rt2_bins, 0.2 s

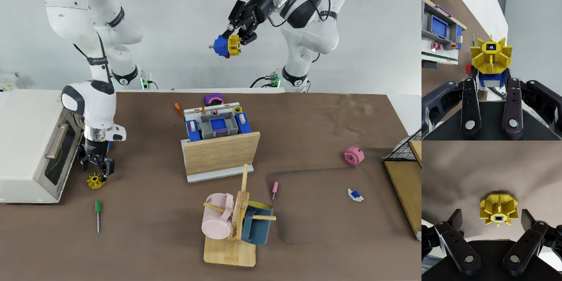R 575 -431 26, 43 -26 -86, 49 87 -2, 84. L 333 39 420, 62 -68 -40, 11 -42 90, 40. Camera 1031 -35 884, -58 3 -81, 1 100 2

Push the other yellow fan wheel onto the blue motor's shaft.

0 128 128 128 128 128 128 12 128 128 128 128 128 128 255
